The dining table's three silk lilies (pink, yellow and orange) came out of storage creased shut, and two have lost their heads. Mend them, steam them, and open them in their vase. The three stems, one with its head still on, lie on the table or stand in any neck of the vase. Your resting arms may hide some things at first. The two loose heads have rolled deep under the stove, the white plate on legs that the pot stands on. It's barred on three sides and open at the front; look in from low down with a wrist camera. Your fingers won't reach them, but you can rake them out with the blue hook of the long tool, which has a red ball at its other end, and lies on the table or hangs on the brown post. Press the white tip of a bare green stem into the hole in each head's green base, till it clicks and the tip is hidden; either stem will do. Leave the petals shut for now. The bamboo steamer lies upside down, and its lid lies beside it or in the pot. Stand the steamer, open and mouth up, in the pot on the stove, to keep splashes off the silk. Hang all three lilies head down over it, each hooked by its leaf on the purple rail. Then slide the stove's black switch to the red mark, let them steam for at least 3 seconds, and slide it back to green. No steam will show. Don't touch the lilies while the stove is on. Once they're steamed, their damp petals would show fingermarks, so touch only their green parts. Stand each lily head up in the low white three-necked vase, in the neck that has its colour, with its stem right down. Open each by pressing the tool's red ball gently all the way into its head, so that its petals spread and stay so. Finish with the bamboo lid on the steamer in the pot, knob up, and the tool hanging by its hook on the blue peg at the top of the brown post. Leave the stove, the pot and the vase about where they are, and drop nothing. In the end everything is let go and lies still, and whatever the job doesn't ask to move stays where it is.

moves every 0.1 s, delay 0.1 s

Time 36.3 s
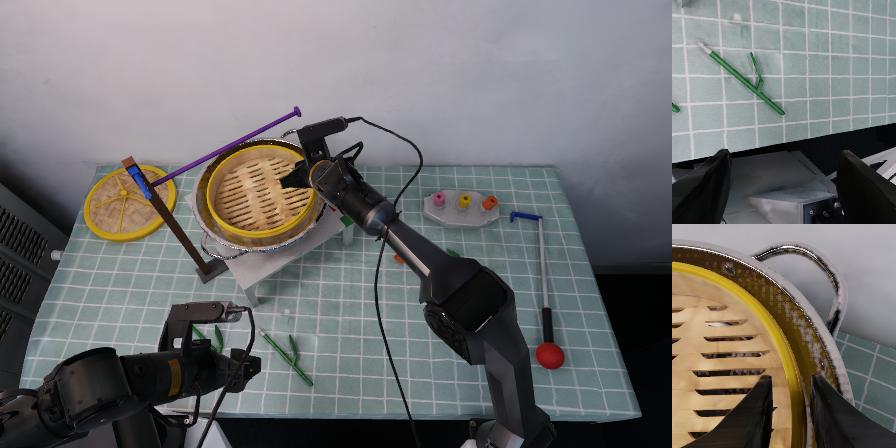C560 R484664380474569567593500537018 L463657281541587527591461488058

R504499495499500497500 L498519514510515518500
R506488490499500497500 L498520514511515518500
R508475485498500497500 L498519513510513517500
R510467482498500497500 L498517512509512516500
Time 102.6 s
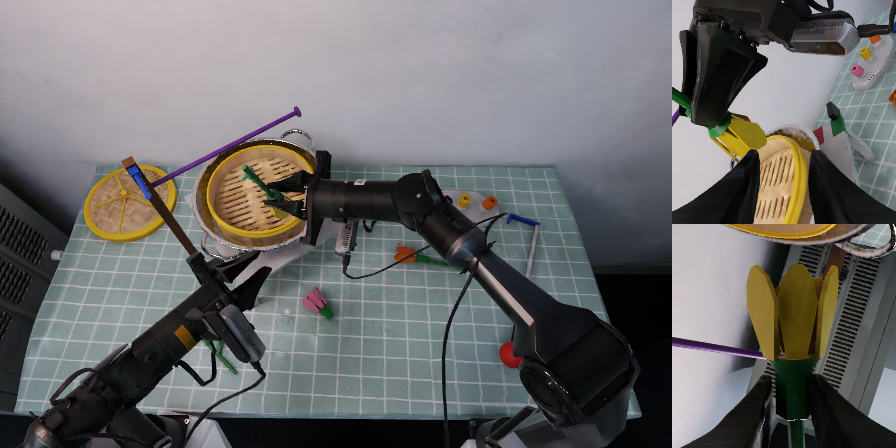C560 R472630339408530526483529406018 L470641315564520575541573445026

R498510525481512504490 L496542504492500523500
R498510525481512505490 L494541502492501523500
R498510525481512505490 L493540501492502523500
R500505518488509504490 L491538499492503523500
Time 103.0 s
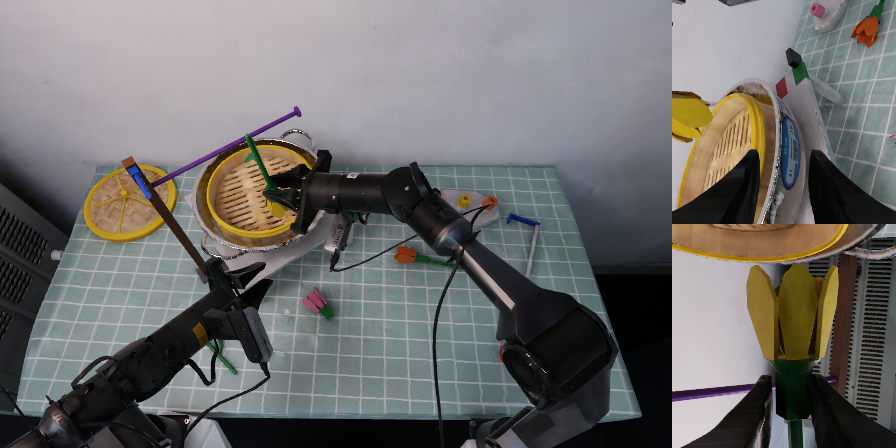C560 R471635345410533530471508405018 L469656316555542572523575438026

R501501512494506502490 L490537497492503523500
R502497507499503501490 L489535494491504523500
R502495505 L489534493491504522500
R502495504 L488533491491505522500
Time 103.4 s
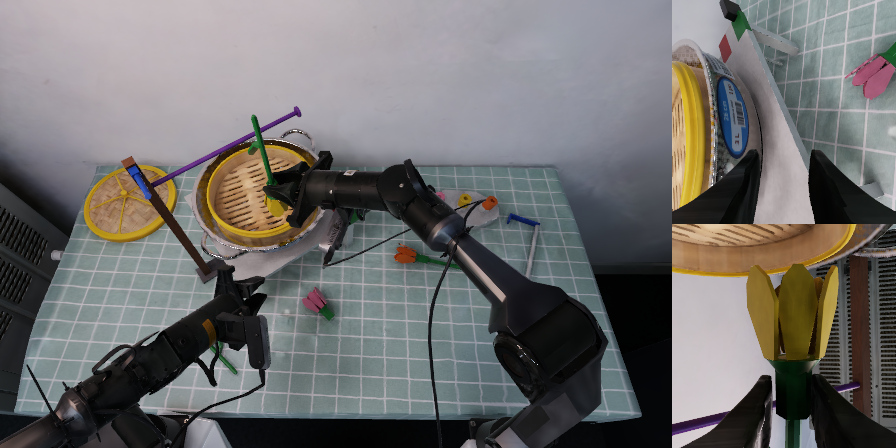C560 R470637348411534532466499406018 L465669314543562565501572430026

R502496504 L487532490491505521500
R501496504 L486530488490506521500
R501497503 L485528487490507521500
R501499501 L485526485489508521500
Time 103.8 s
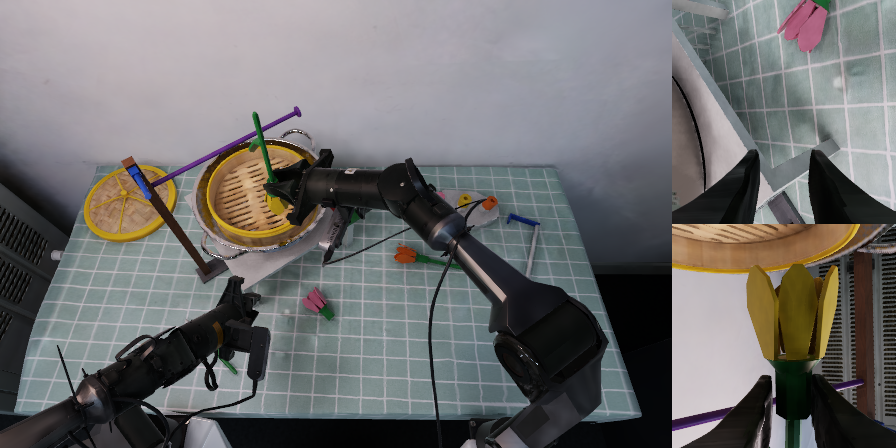C560 R471636349411533533465499406018 L460681311529579555480561423026

R500500501 L485525483489508521500
L484523482489509520500
L483522481488509520500
L482520480488509520500
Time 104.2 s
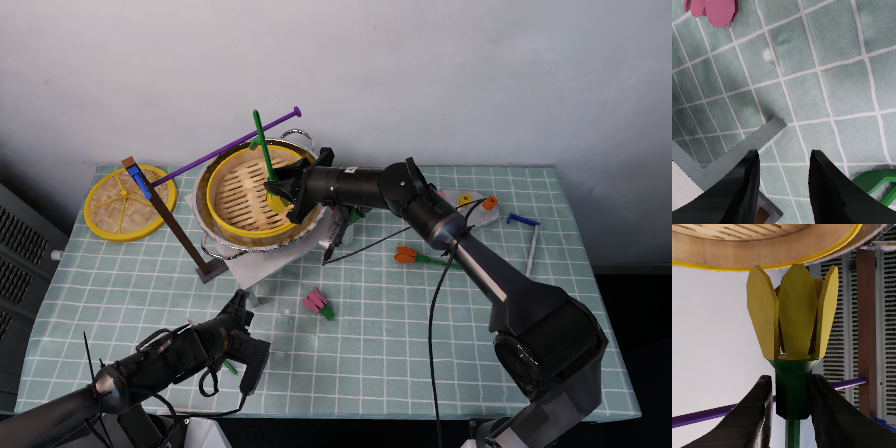C560 R471636349412533533465499406018 L455689305513590542461544419026

L482518479487509519500
L487511487491506513500
L489508488492506511500
L490507488492507511500
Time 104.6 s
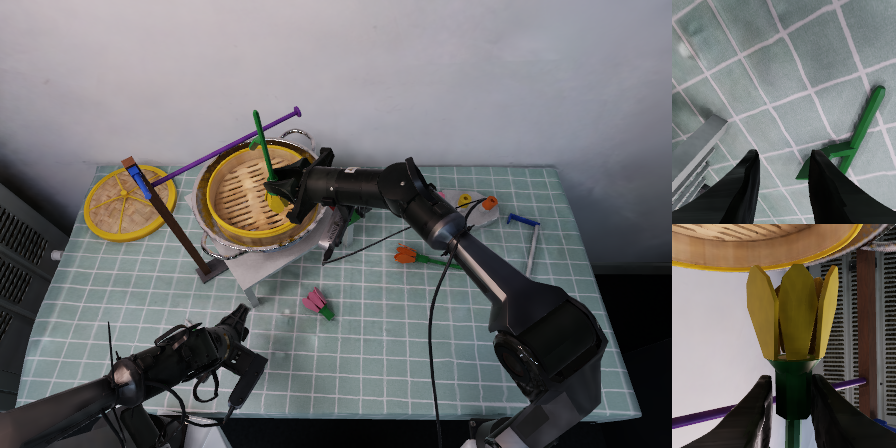C560 R471636349412533533465499406018 L449695299499595530447526419026

L489507487492507511500
L491505491494505509500
L493504492495504507500
L494503493495504506500
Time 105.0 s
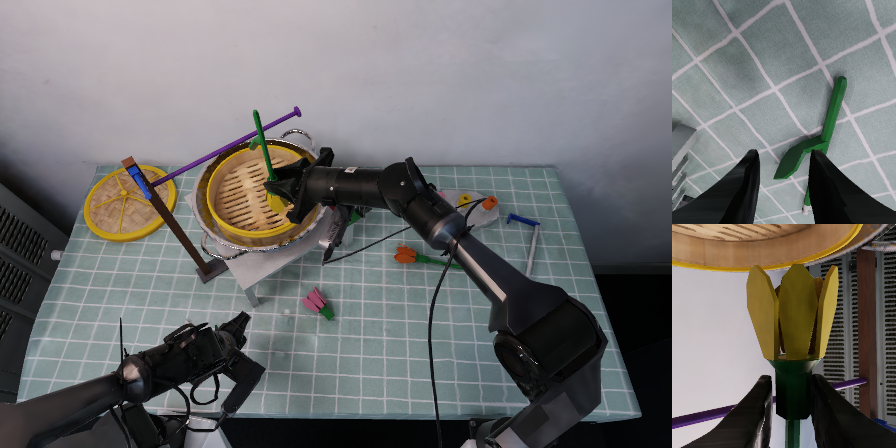C560 R471636349412533533465499406018 L446697295492597524441514421026

L494503493495504506500
L494502493495504507500
L493502493495504507500
L493502493495504506500
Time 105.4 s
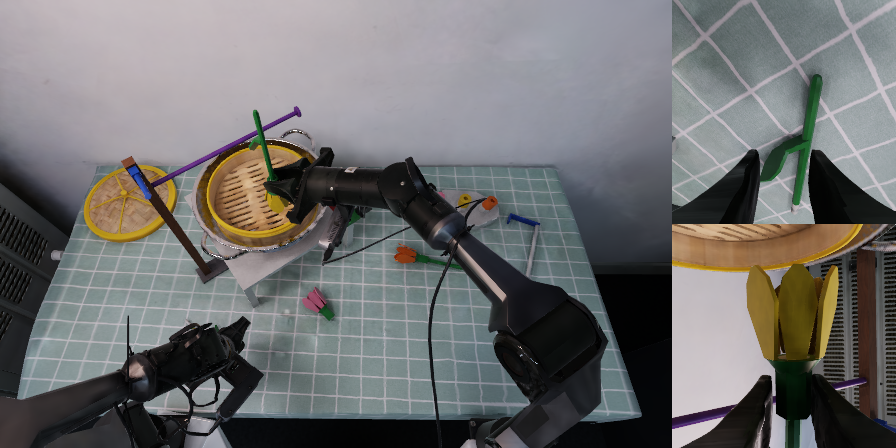C560 R471636349412533533465499406018 L445698293487597519438507422026

L495502495496503505500
L497501497497502504500
L498501498498501503500
hold
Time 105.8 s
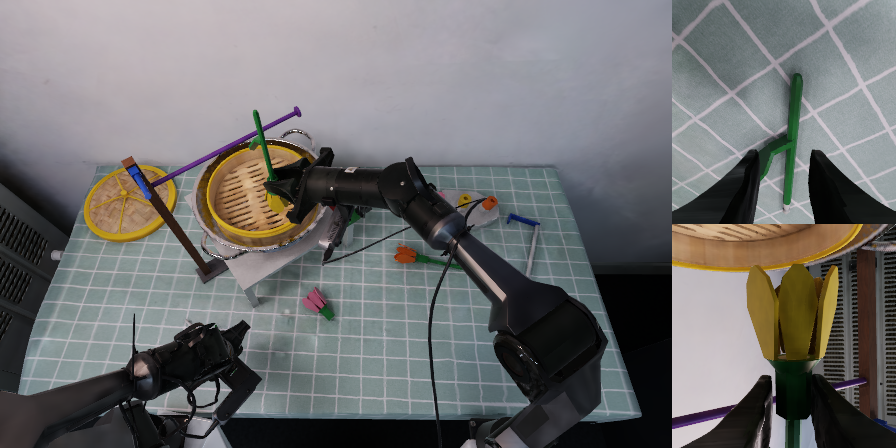C560 R471636349412533533465499406018 L443699291483597516436502423026

hold
hold
hold
hold
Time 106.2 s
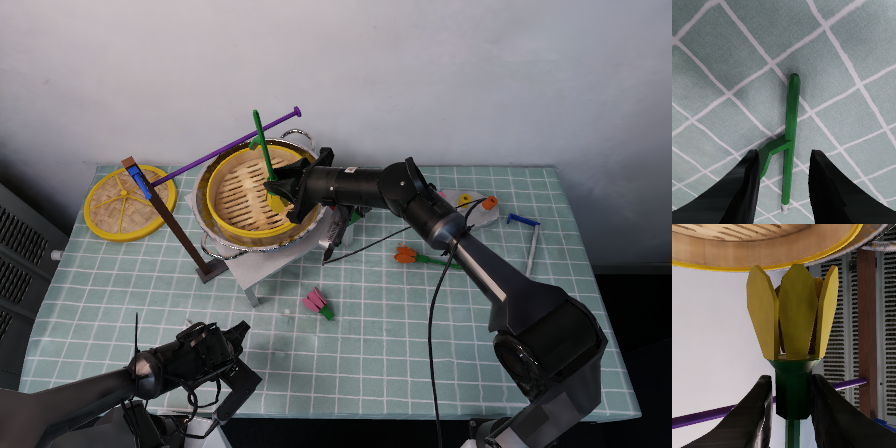C560 R471636349412533533465499406018 L443699291482597516435501424026

hold
hold
R493501511500502500490
R485501523500505501490
R479501531500507501490
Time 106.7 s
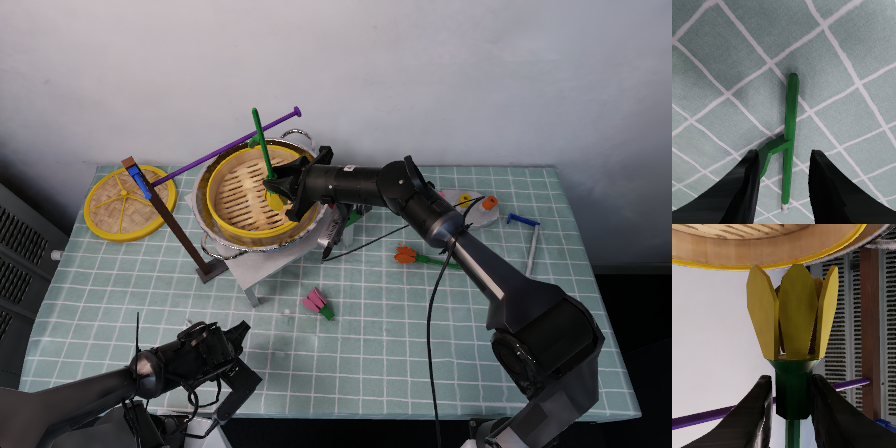C560 R470636351412533534464500407018 L443699291482597516435500424026

R478502532500508500490
R483501520500505500490
R489510511
R493516506
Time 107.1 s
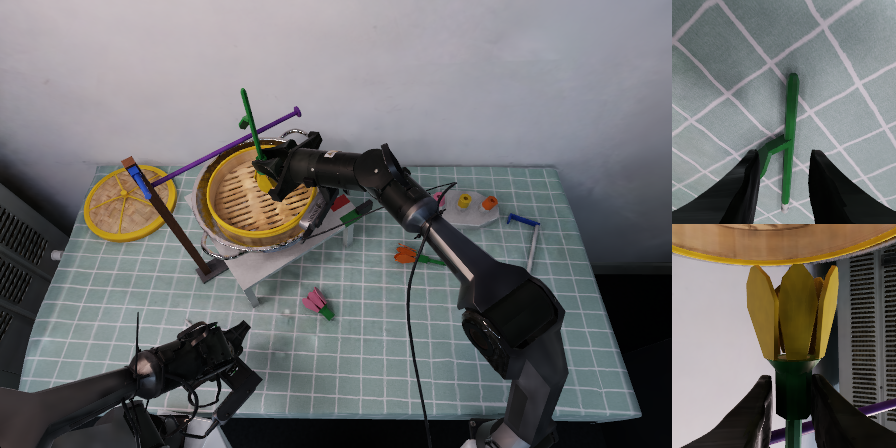C560 R465637361415533541457499410018 L443699291482597516435500424026

R494517504
R495518502
R495517501
R496515500
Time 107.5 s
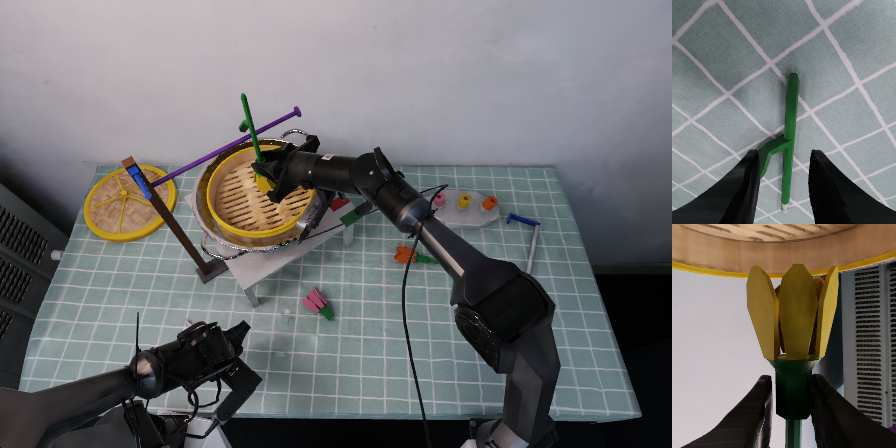C560 R463642364415532542456499410018 L443699291482597516435500424026

R496512499
R496511499
R496511499
R496512499
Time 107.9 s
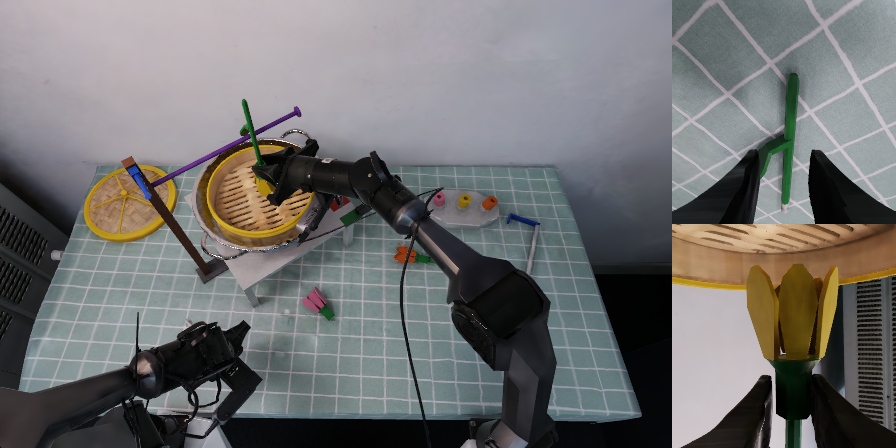C560 R463645364415532542456499410018 L443699291482597516435500424026

R496511499
R497508498
R497506497
R498504496
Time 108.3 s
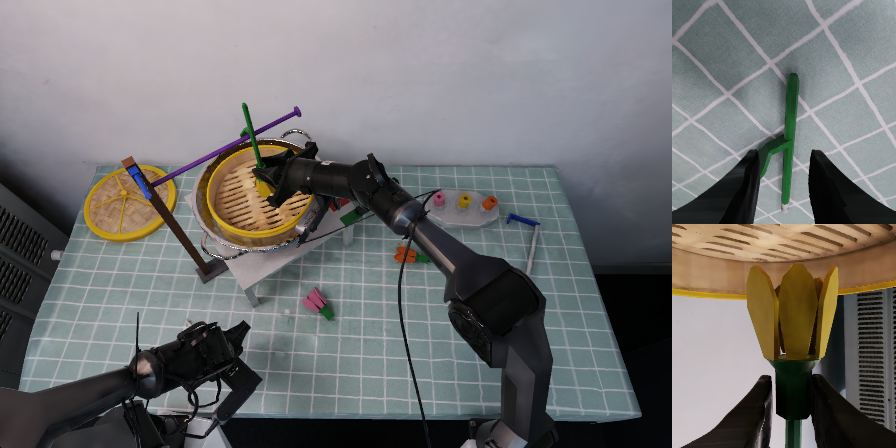C560 R462647365415532542456499410018 L443699291482597516435500424026

R498504496
R498503496
R498502497
R498502497
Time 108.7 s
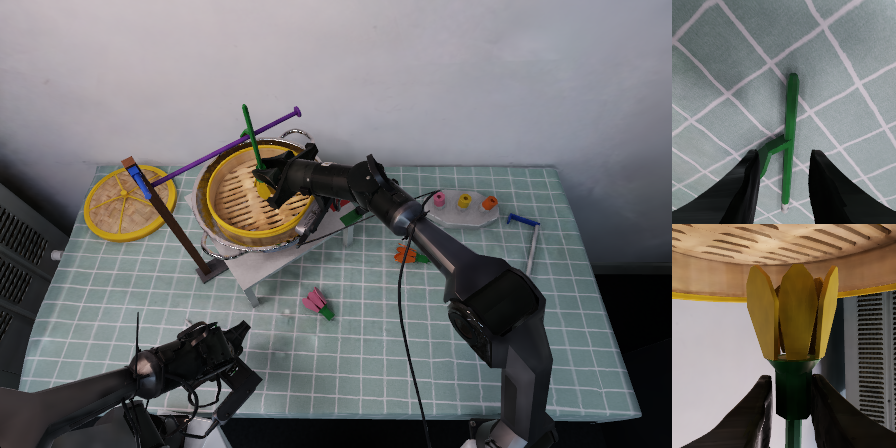C560 R462648365415532542456499410018 L443699291482597516435500424026

R499501498
hold
hold
hold
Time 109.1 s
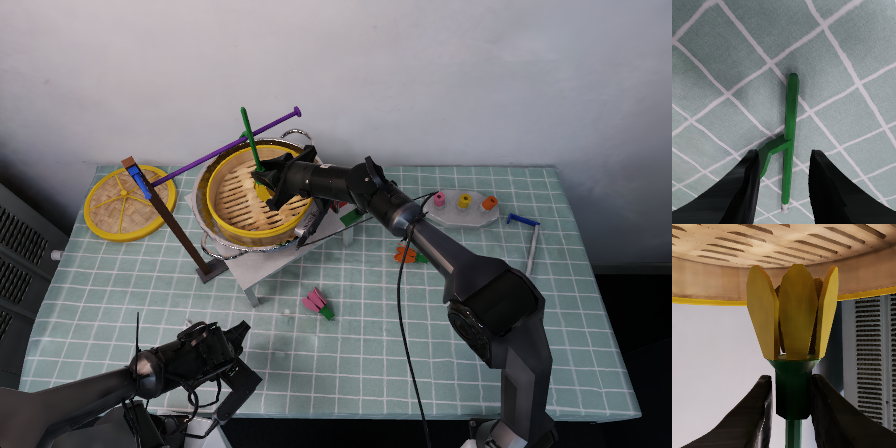C560 R462649364415533541456499410018 L443699291482597516435500424026

hold
R500499500500500500519
R500499500500500500519
R500499500500500500514
hold
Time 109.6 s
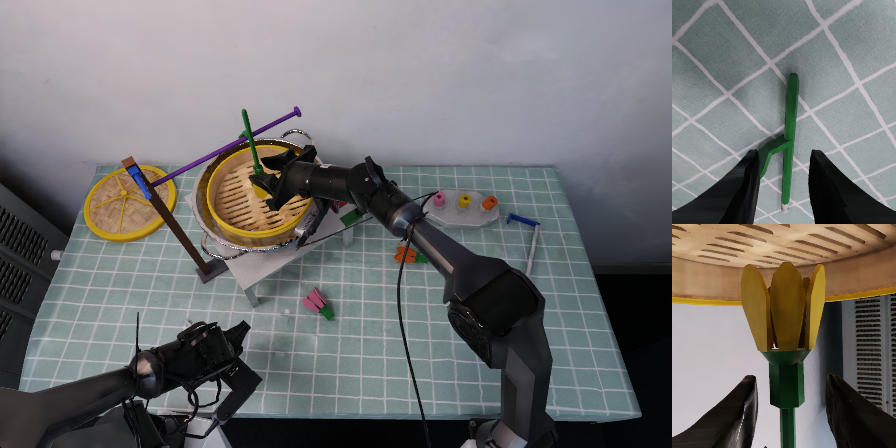C560 R462649364415533541456499410035 L443699291482597516435500424026

hold
hold
hold
R513495494
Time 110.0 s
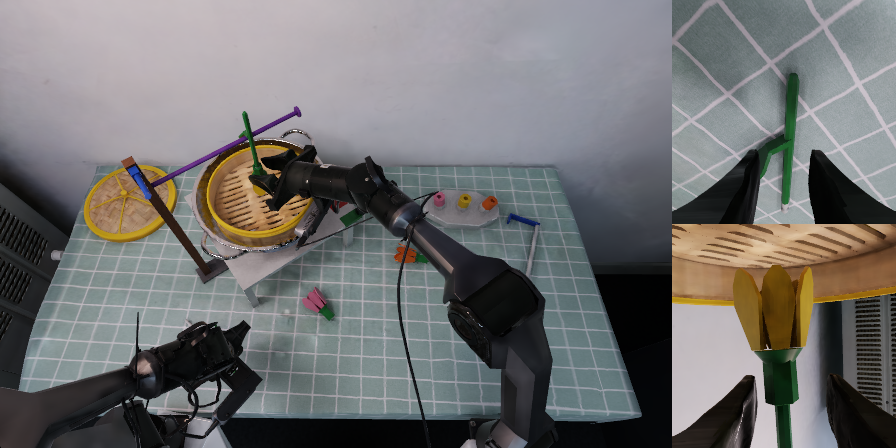C560 R462649364415533541456499410036 L443699291482597516435500424026

R526491488
R524491487
R527493486503498497500
R528497481505496494500
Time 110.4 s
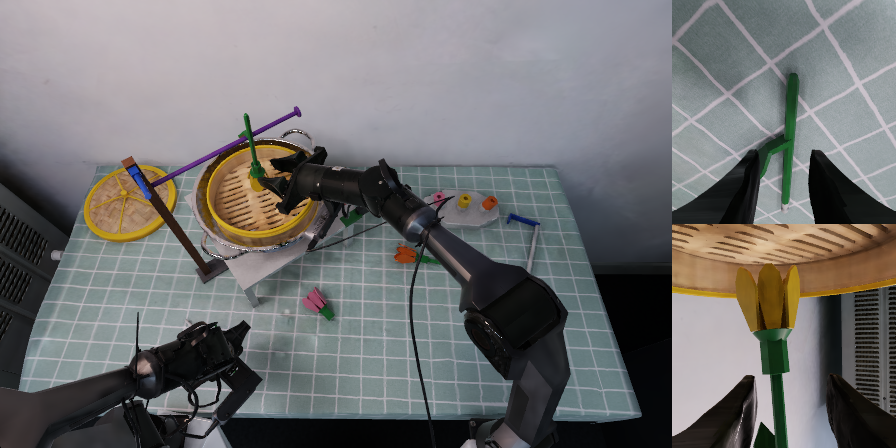C560 R468646361416533542455501411036 L443699291482597516435500424026

R522504475509493490500
R516509474513490486500
R511513474516489484500
R510516473516488484500
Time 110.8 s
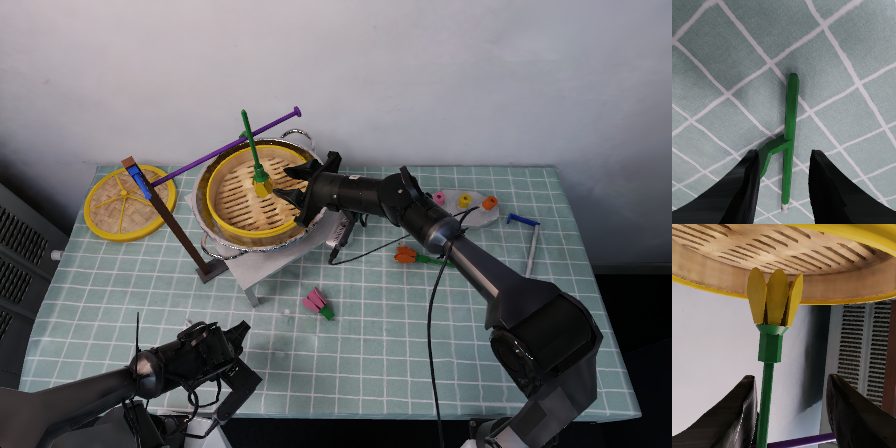C560 R475645354417537541462515409036 L443699291482597516435500424026

R510516473516487484500
R509515473517487484500
R509515473517486484500
R510516473517486484500
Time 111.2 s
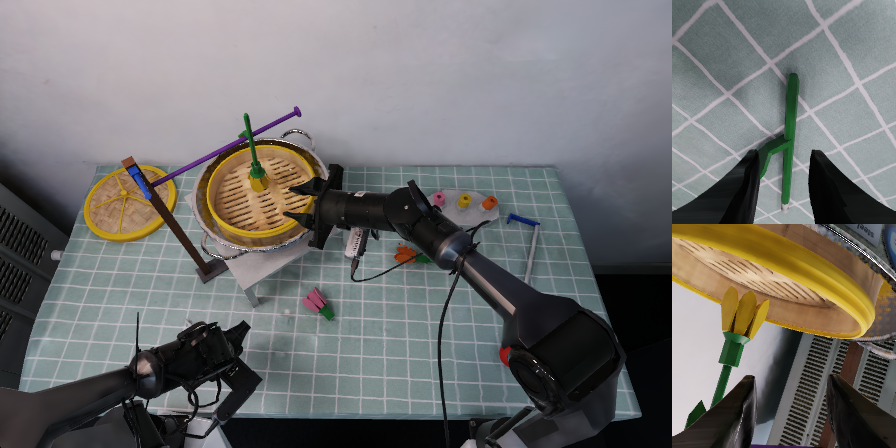C560 R478649346419545537479537410036 L443699291482597516435500424026

R511516474516486485500
R512517474516486485500
R512517475516485485500
R512517476517485485500
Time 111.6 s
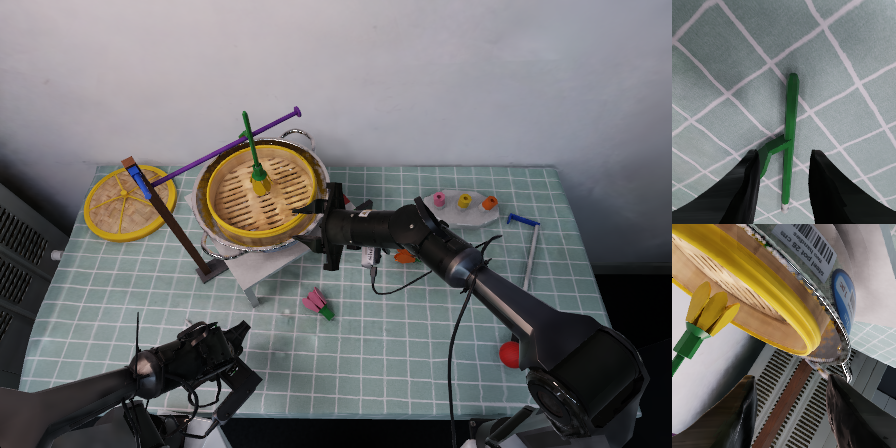C560 R481653337421552534500554416036 L443699291482597516435500424026

R512517477517485485500
R513518478516485485500
R512518481516485485500
R512519483516485485500
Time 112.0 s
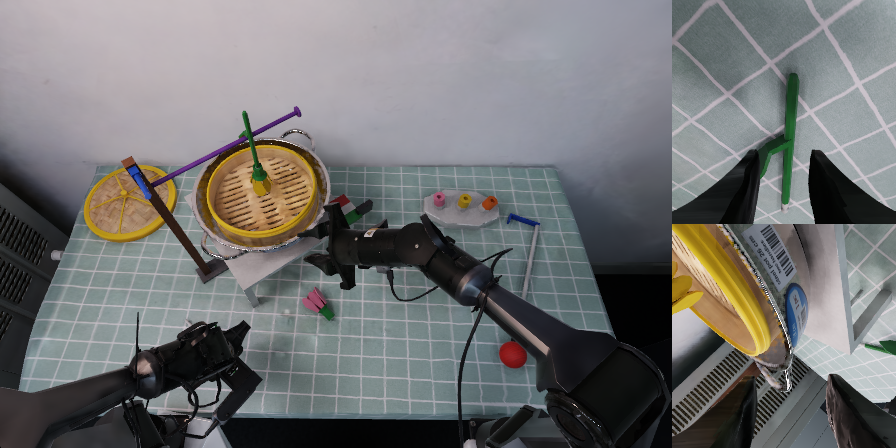C560 R485658329425558530523566428036 L443699291482597516435500424026

R511520484516484485500
R511520486516484485500
R510521487516483486500
R510520488516483486500
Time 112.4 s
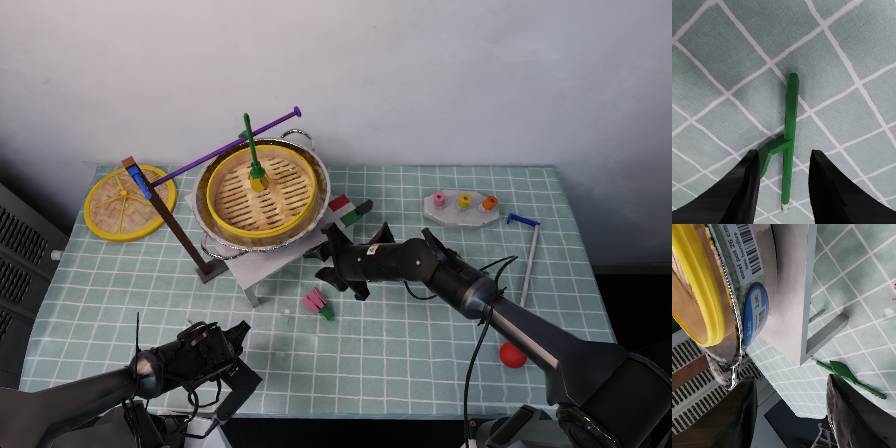C560 R488664323429565527545571446036 L443699291482597516435500424026

R509521489515483486500
R509520490515483486500
R508521492515482486500
R508521493515482486500
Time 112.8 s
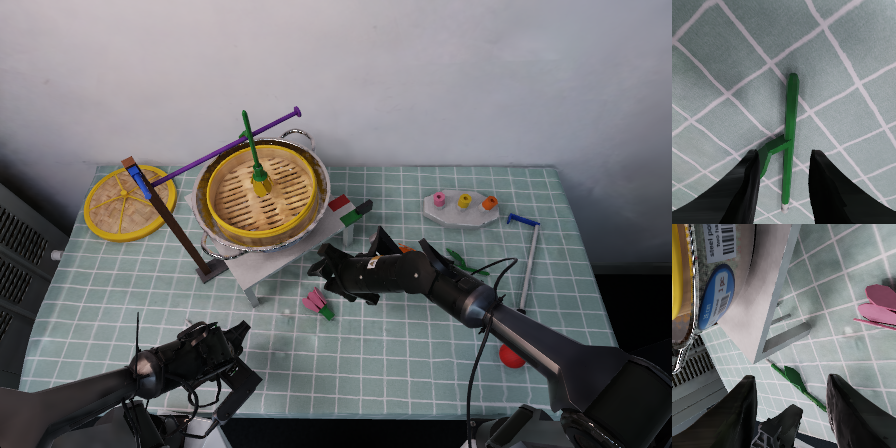C560 R491670319434571524563570467036 L443699291482597516435500424026

R507521494514481486500
R507523494513481486500
R506524495513481486500
R506526495512480486500
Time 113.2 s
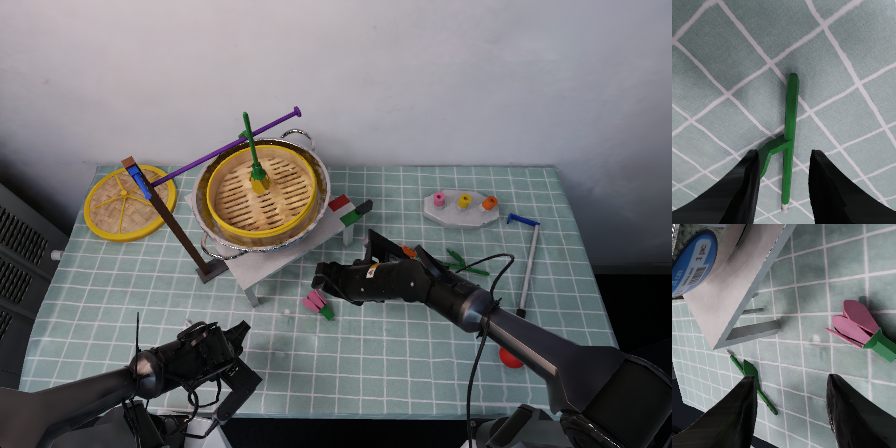C560 R493674317439576523577564492036 L443699291482597516435500424026

R505527496512480486500
R505526497511480486500
R505526497511480486500
R505526497511479486500
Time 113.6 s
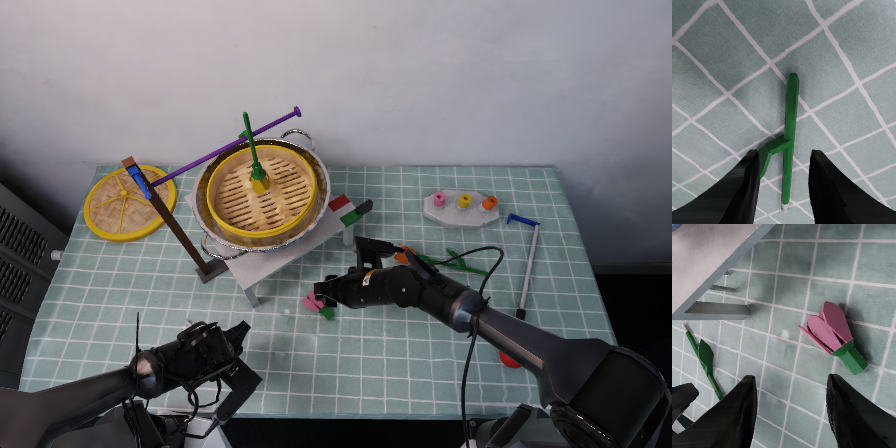C560 R494681316446581520584552517036 L443699291482597516435500424026

R505526497511479486500
R505526497510479487500
R506525497510479487500
R506524497510478487500
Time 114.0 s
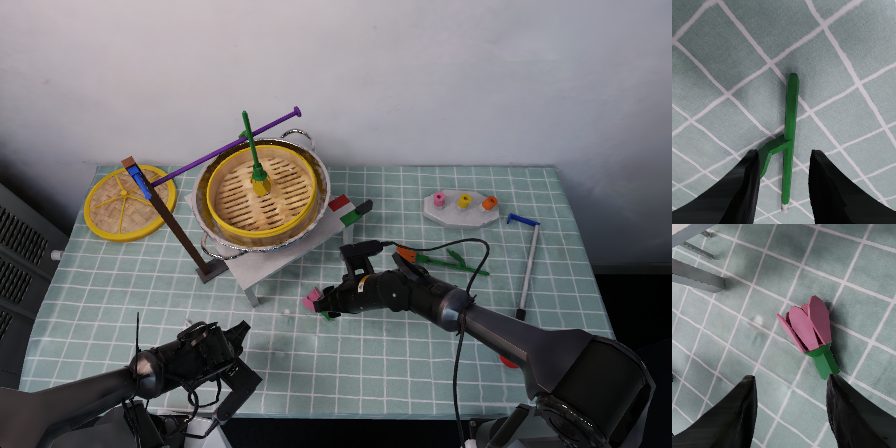C560 R495687315453586518583537541036 L443699291482597516435500424026

R505518498507485491500
R504517498506486492500
R504516498505487492500
R504517498505486492500
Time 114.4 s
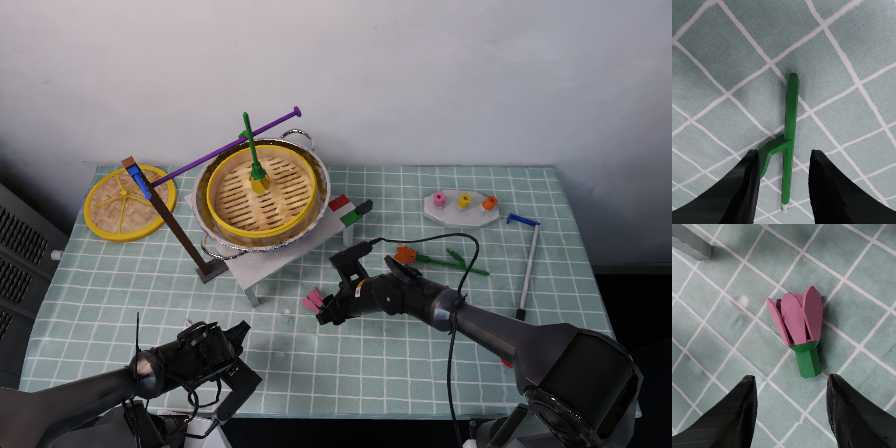C560 R496691314458589517577526558036 L443699291482597516435500424026

R504514499503490494500
R504513499503490494500
R504513498503490494500
R504514498504488493500
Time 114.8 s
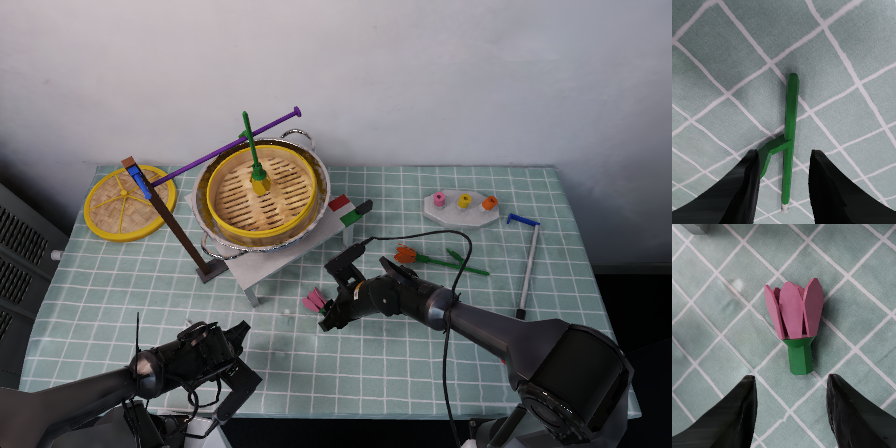C560 R497694314461591516571519568036 L443699291482597516435500424026

R503514498504488493500
R503511498503492495500
R502508499501496497500
R502506500
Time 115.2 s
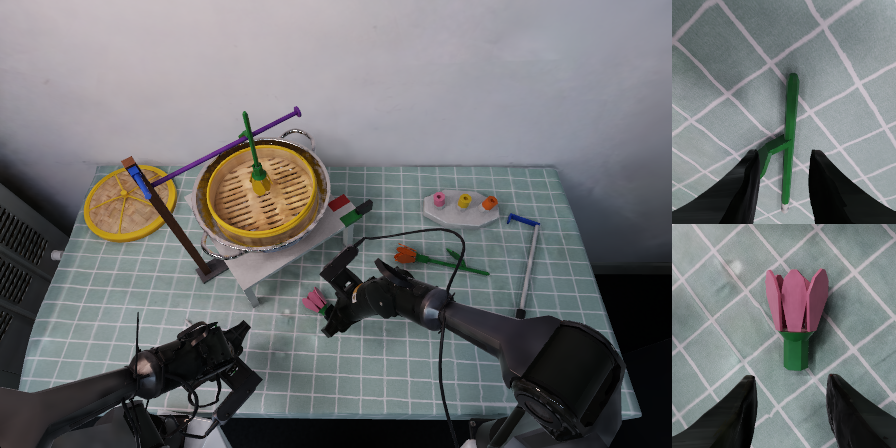C560 R498697313464592516565513575036 L443699291482597516435500424026

R502506500
R502506500
R502506499
R502505500
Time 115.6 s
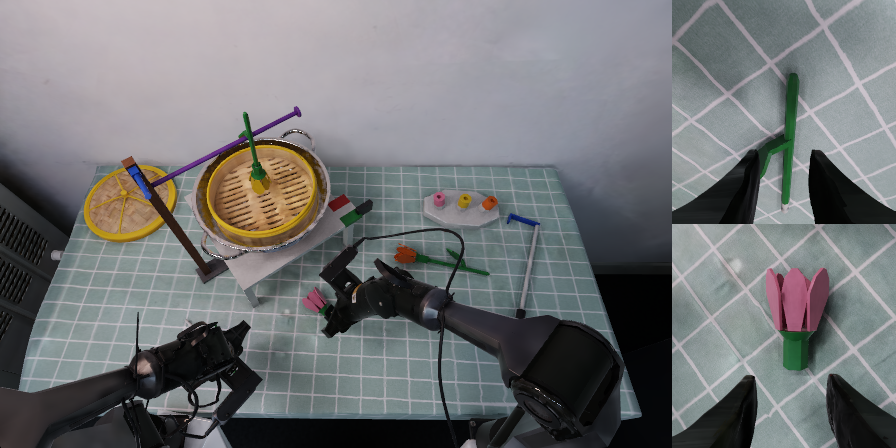C560 R498697313464592515564512576036 L443699291482597516435500424026

R501503500
R501502500
hold
hold
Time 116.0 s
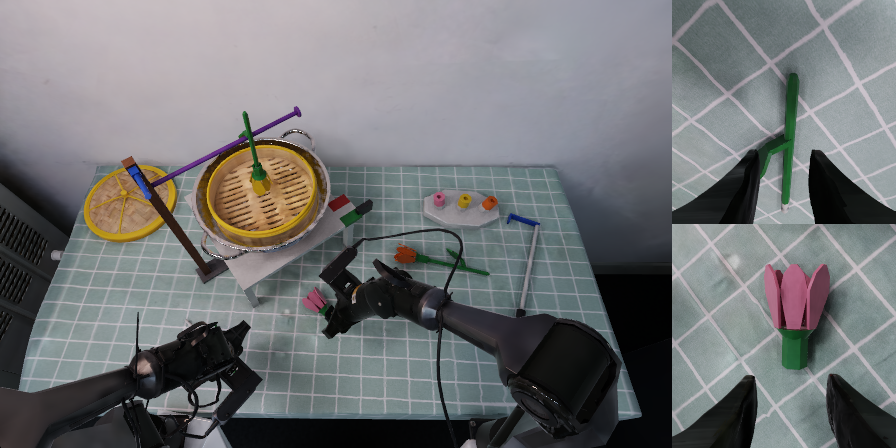C560 R498698313465592515564512576036 L443699291482597516435500424026

hold
hold
hold
hold
hold
